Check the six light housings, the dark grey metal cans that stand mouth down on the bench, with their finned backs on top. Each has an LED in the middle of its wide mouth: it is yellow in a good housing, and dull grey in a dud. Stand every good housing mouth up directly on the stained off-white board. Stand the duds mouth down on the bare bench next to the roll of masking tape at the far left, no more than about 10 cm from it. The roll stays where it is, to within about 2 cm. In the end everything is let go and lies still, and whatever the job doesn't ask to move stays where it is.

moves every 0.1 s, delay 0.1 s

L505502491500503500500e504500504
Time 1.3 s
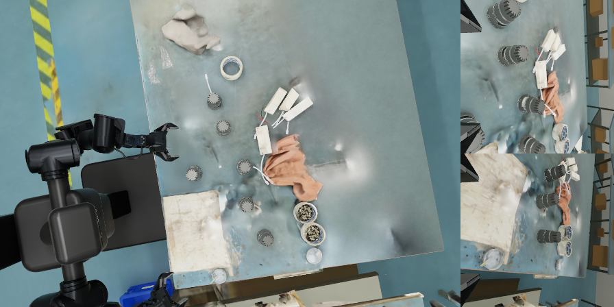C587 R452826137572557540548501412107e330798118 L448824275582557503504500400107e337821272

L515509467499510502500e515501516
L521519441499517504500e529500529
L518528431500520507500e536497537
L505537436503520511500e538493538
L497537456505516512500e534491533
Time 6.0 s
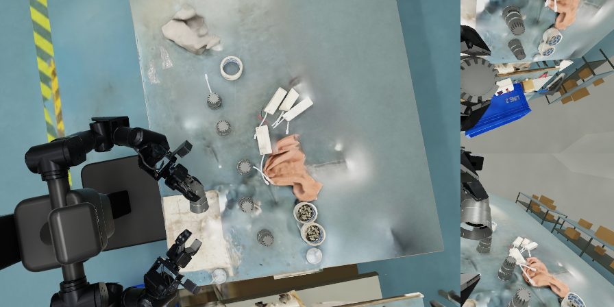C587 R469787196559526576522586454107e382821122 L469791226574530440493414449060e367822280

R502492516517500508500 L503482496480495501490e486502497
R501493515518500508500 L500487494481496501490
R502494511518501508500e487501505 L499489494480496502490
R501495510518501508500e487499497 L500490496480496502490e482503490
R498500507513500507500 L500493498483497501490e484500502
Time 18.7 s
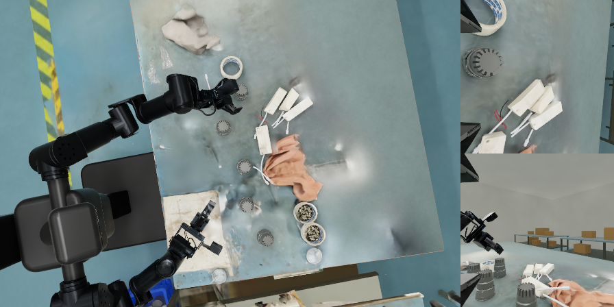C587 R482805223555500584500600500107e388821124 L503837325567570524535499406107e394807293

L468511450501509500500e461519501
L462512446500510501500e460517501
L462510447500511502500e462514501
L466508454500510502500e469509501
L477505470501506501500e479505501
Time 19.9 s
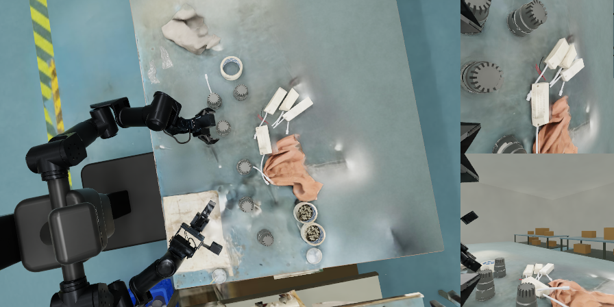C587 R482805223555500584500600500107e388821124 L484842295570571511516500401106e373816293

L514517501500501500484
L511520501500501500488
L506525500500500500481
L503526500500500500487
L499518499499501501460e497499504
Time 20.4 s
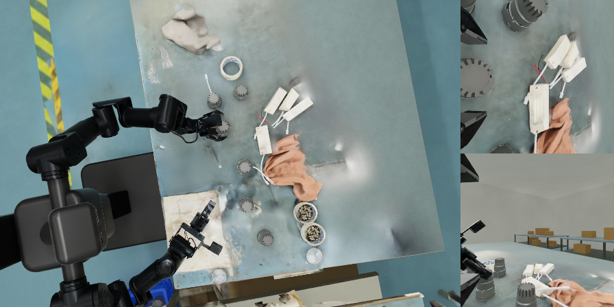C587 R482805223555500584500600500107e388821124 L490851296570570511516500401083e374815294

L498508499499500501460
L500501500500500500468
L501500500500500500479
L500500500500500500479
L500500500500500500479
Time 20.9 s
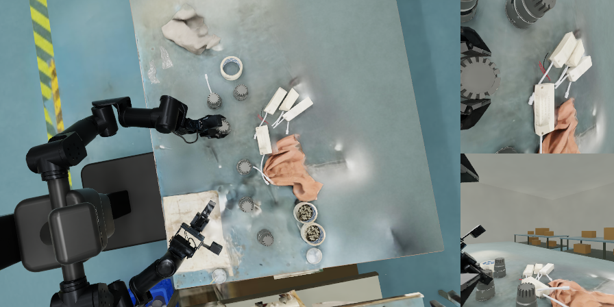C587 R482805223555500584500600500107e388821124 L490854296570571511515499401058e374815294

L500490499
L500480497
L501467488496500498490
L501460480491499497490
L499462473485499496490
L499466470482498495490e501506487
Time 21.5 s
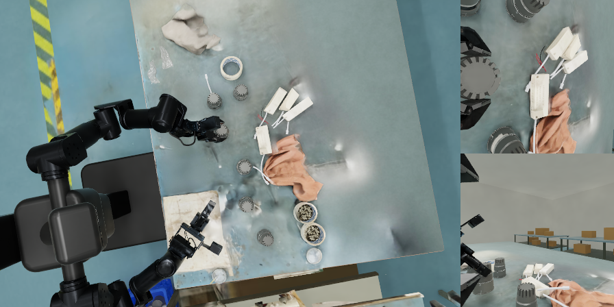C587 R482805223555500584500600500107e388821124 L488843288570572504515491402058e376816290

L497470469481498495490e498505489
L495474470482499496490
L495473468481499496490
L495473468481498496490
L496475470481498496490e491505493
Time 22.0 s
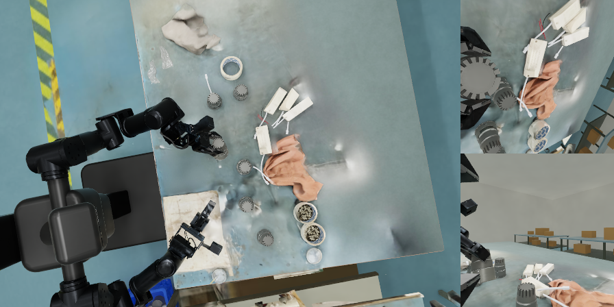C587 R482805223555500584500600500107e388821124 L486829271575564482514458411058e377820281

L496476470480499496490e486503502
L494482473482500498490
L494482472482500497490
L496481476481499496490e485505494
L496482478480499496490e482503500
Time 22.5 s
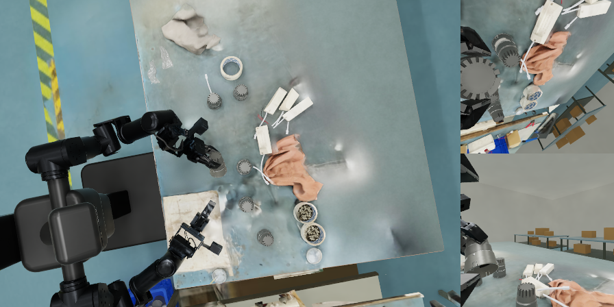C587 R482805223555500584500600500107e388821124 L484817256579549463512429431058e373822275

L495487479482500497490
L495487478481500497490
L496486482480499497490e484503495
L497487486480499497490e482502501
L496493486482500497490
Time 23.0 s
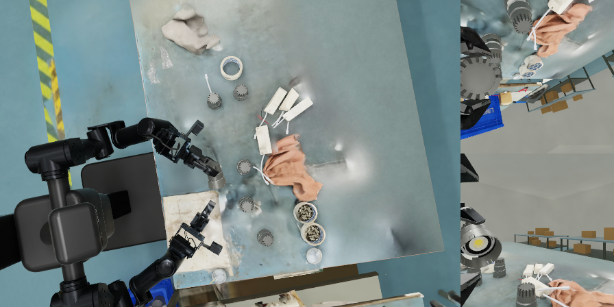C587 R482805223555500584500600500107e388821124 L483809246582528451507409460058e365824272

L497493486481500497490
L498494491480500497490e486501499
L499494495480499497490e485499506
L498500495485500498490
L498500494487500498490
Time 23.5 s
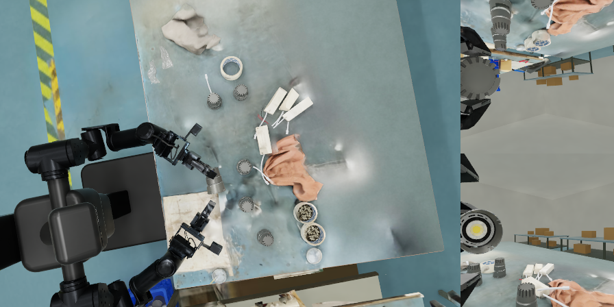C587 R482805223555500584500600500107e388821124 L482805242584506446501400491058e359825271

L500499498493500499490e495499506
Le497498510
hold
L499497499
L500497500
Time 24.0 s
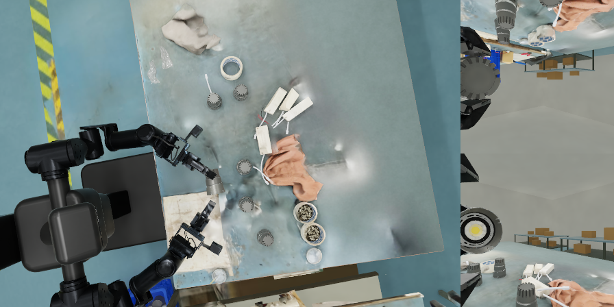C587 R482805223555500584500600500107e388821124 L482806241584501445501400499058e357825271

L500497500
L500497500
L500497500
L500497500
L500498500
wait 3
R500497504 L499496495
R501494508 L499493491
R500491512501499500495 L499493488e497498510
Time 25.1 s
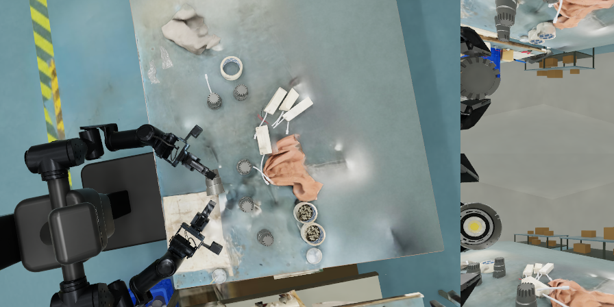C587 R483805223555501583500600499107e389821124 L482804240584500445499400500058e357825272

R500490512501499500495 L499494489e497497516
R501493509501500500489e508499501 L497496489
R501494507501500500491e508498498 L498496491
R499497505500499499460 L499499496e499498510
R499498502500500499460 Le499497511
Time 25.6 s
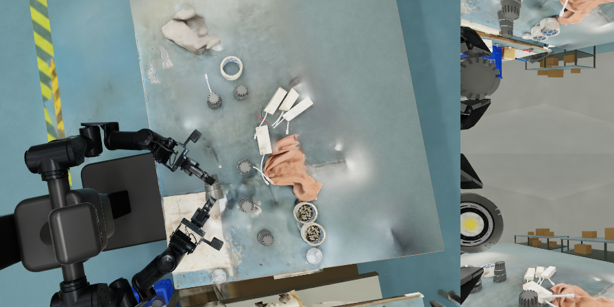C587 R483802228555500584500600500091e391822126 L481801236584500445500400500058e356824275

R499499501500500500462
R499501500499500501476
R499501500499500500476
R499501501500500500476
L500500499500500500517
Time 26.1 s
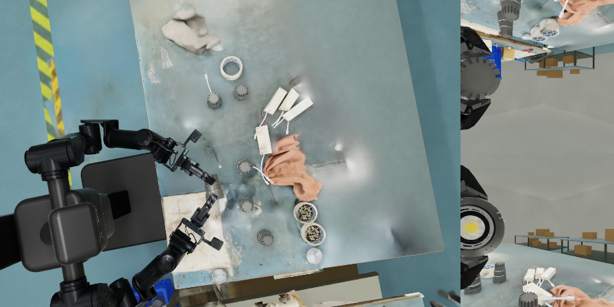C587 R483801228555500584501600500073e392821126 L481801236584500446500400500058e356823277

L500501499500500500517
L500501499500500500514
L501502502
L501502502
L501502503
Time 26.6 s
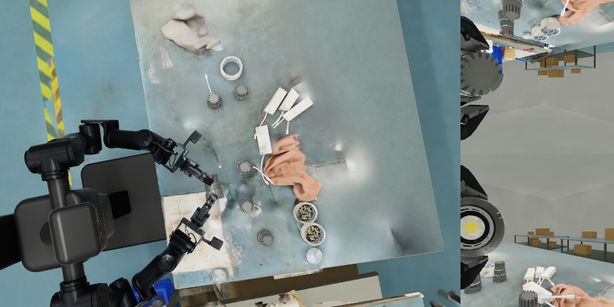C587 R483802228555500584500600500073e392821126 L481801235584500445499400500074e356823277

L501502503
R501494493 L500497510500500501532
R503490486 L498493516500500501532
R505489482 L499492521501499501523
R504490483 L498492519500499501507e497493520
R502494489 L500496512e497495516
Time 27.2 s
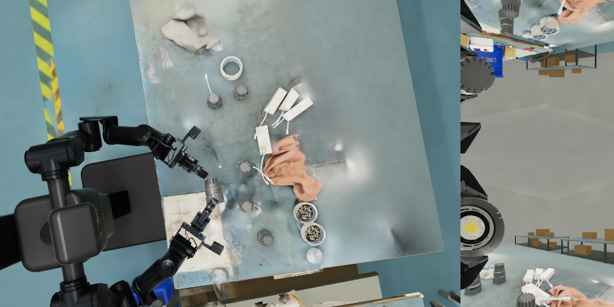C587 R484799224555500584500600500073e392821124 L480798240583500444500400501106e355823280

R502498495 L501500505
L501502501
L501502503
L501502503
L501502503
L501502503
L501502503
L501502502
L501501502
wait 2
R498505496496499499490e499499496
R493521487484498495490e496495485
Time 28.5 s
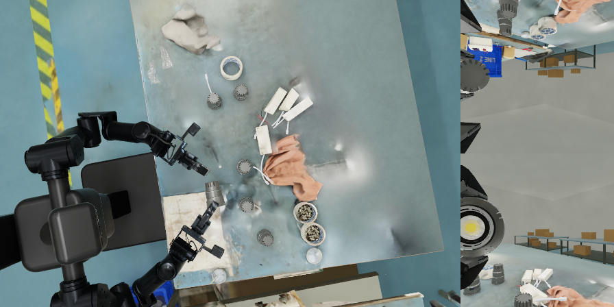C587 R484798221554501584501600499073e392819121 L480797241583500445500400501107e355821284

R488543470468498489490e492489471
R485562450454498486490e488483460
R488572428444498486490e487476454
R493570408439499486490e489472454
R499556394439500486490e490469457
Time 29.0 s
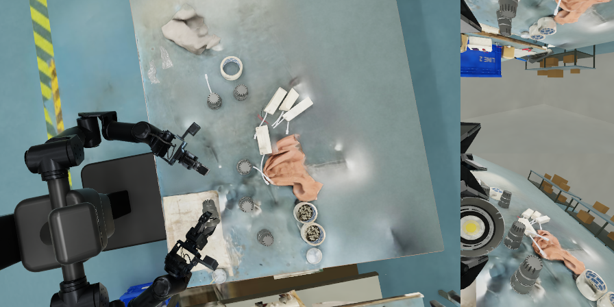C587 R479825197556548568522570432073e389812106 L480797242583500445500400501107e355821284

R503537393445502488490e492469463
R505517410457502490490e495474472
R503505444473501494490e498483483
R500500478489501498490e500492493
R499500496
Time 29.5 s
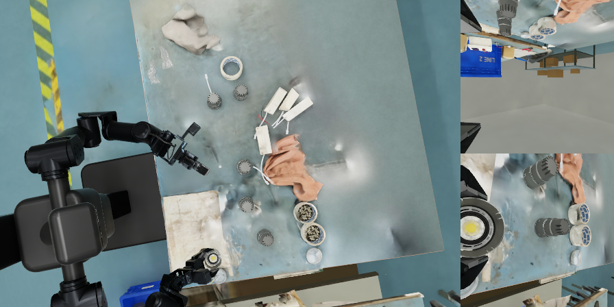C587 R481839156568571519527501404073e386801091 L480797242584500445500400501107e355821284

hold
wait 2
L501502495503501500500e503500500
L506509483509504499500e514499503
L512519466518509498500e529496507
L518530455527513499500e543492511
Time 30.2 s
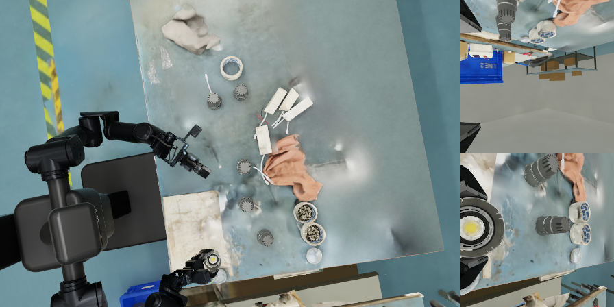C587 R481839156568571518526500404073e386800091 L482800238582505443500400491107e359820285

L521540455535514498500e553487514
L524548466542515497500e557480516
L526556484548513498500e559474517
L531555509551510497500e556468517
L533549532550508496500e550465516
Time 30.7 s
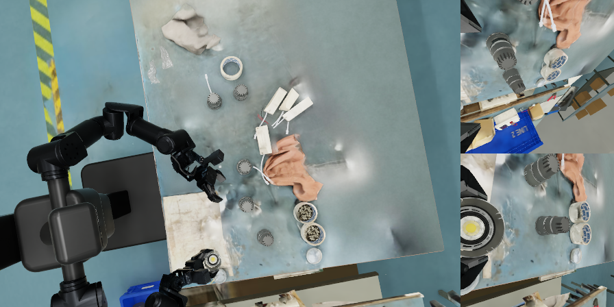C587 R481839156568571518526500404073e386800091 L493827225569548446491431428107e383812292

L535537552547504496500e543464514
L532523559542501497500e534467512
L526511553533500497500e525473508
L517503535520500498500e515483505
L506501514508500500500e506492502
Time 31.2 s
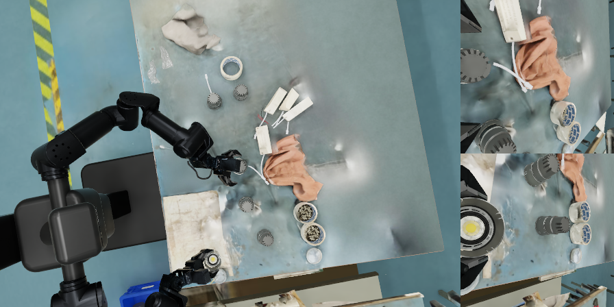C587 R481839156568571518526500404073e386800091 L508841250570570487486496401107e400798298

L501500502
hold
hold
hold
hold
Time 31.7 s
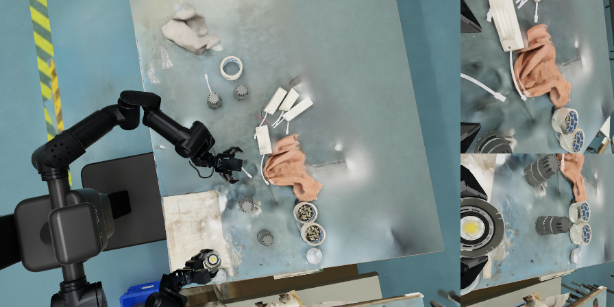C587 R481839156568571518526500404073e386800091 L509841252570571490486500401107e401797299

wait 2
L494501498499501500500e494505501
L479501497e482515501
L463502499498501500500e467526501
L455502507e457530501
L457501516500499500500e457526500
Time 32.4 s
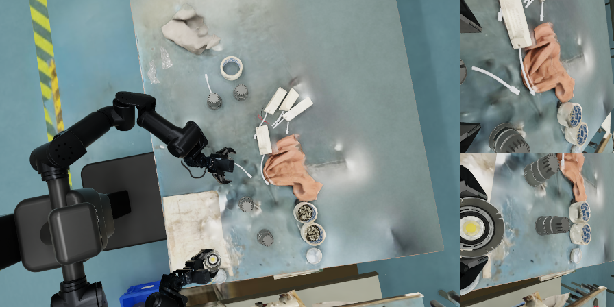C587 R481839156568571518526500404073e386800091 L499841251570571488484499401107e395802299

L470500516e469517500
L487500508e485507500
L497500502
hold
hold
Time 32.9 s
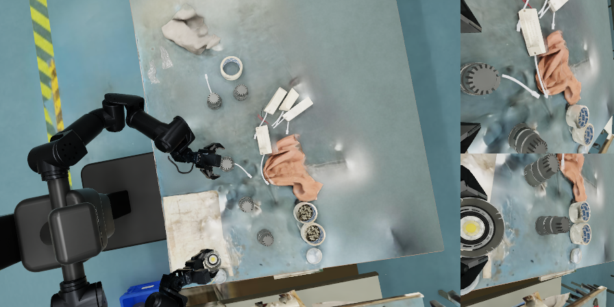C587 R481839156568571518526500404073e386800091 L489842256570571489485500401107e384808298

hold
R500506500 L504504499500499500493
R500512500 L508508498500499500493
R499515500 L508510496500500500495
R499515500 L507511496500500500489
R499515500 L506513497500500500490
R498515501 L505515497500501500492
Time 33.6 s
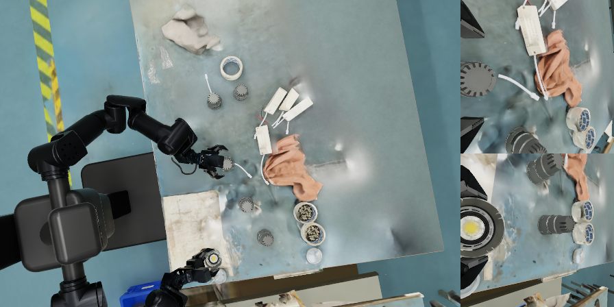C587 R482844155569570518526499404073e385801091 L493846255570571490486500401095e385809297

R498510501 L503510498
R499510501 L501510499500500501488
R500511500 L502512499500500500489
R499514500 L501515498500500500492
R499511500 L499513498
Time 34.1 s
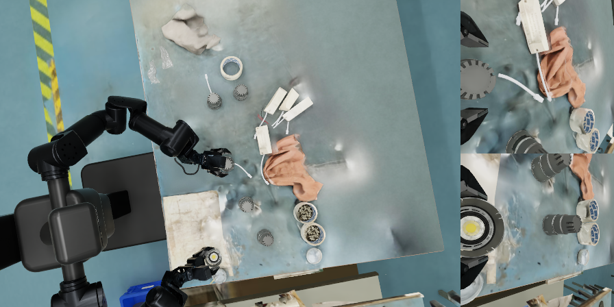C587 R482849156569570518526499404073e384802092 L494851255570570490486500401080e385809296

R499507500501500501514 L499508499499500501460
R497506500500500502514 L500503499499500501460
R497506500500500502512 L500502499500500500469
R498503501 L499501499500500500478
R499502500 L499501500500500500478
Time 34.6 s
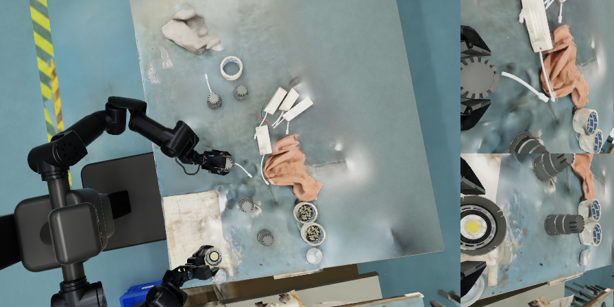C587 R482851156568571518526500404085e383802092 L494854254570571490486500401060e385810296

R499502500 L499501500500500500478
R499502500
R499493501 L499492498
R499484501 L498482497
R503472510504500500513 L499469492495499500490
R504467518509500501513 L500462487490498499490
R506469526515501501517 L500464485485497498490
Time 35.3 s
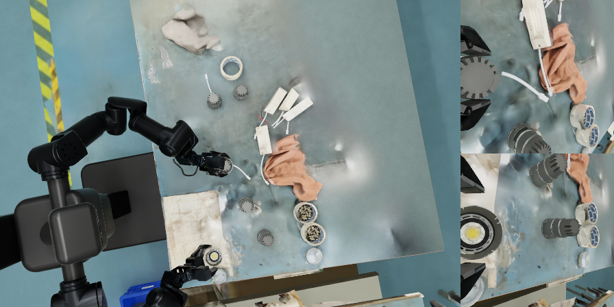C587 R480844159566571522526505404092e385803093 L492847251569571487486495401060e385810295

R507472529517502502511 L497470484482497499490
R506475533519502503507 L495474484481496499490
R507476533519501503500 L496474484481496499490
R506477533519501503500 L496476484481496500490
R506477533519502503500 L496476485481496500490
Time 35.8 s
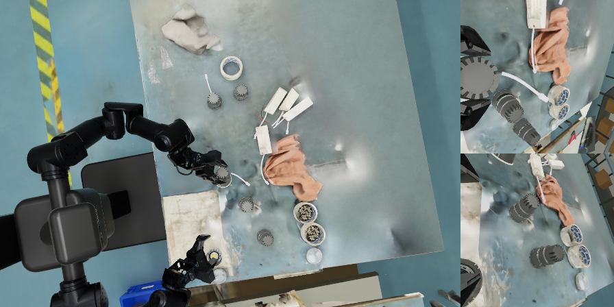C587 R482831175563565542524536410106e388808100 L490832242571563468491464407060e382814291

R505479533519501504500 L496477486480496500490
R504481531519501504500 L496479487480496500490
R504482529519501504500 L496480488481496500490
R502483528520501504500 L496481487480497499490
R503484525520501504500 L497482488480497499490e486506495
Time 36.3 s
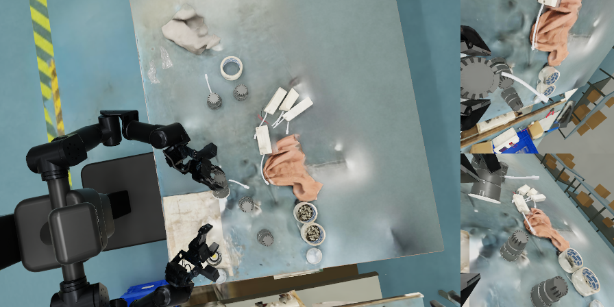C587 R484821190560552561518566427106e389815110 L488822235573549453496434425060e376818285

R502486523519501504500 L496484489480497500490e486505497
R502488521519501504500 L496486489481497500490
R501489520519501505500 L496488489481497500490
R501492517519501505500 L497488492480497500490
R501492516519501505500 L497489493480497500490e486503497
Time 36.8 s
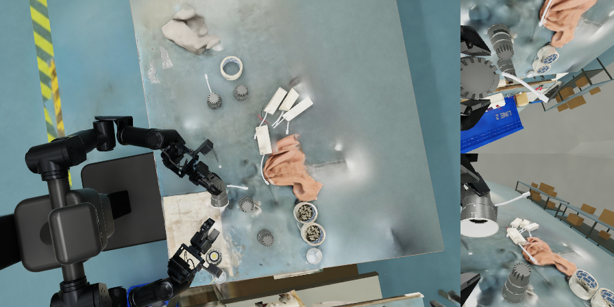C587 R485813201558532575512588453106e387820119 L487814229576530443498412452060e370822280

R500495513519501505500 L498491495480497500490e486502501
R500495511519501505500e492502506 L497494494481498501490
R500498508519501505500e492500500 L498496494481497501490
R499500508518500504500 L499495496480497500490
R499502505515500504500 L499497498483497500490e490500504
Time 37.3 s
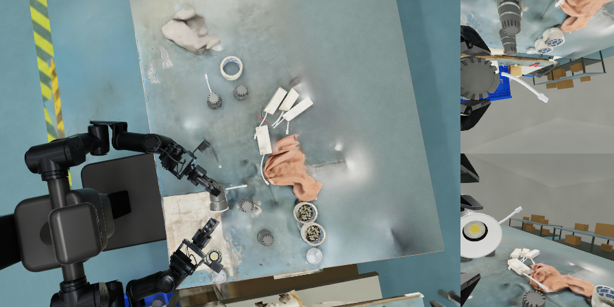C587 R486809207558509581505599486106e383822124 L486810226579509440500401485060e363823276

R500501503512501504500 L500499500487498501490e493498512
R500502502507501503500e499498495 L498502497494500501490
R499502501e501497491 L499500497
R498503501
L500498499
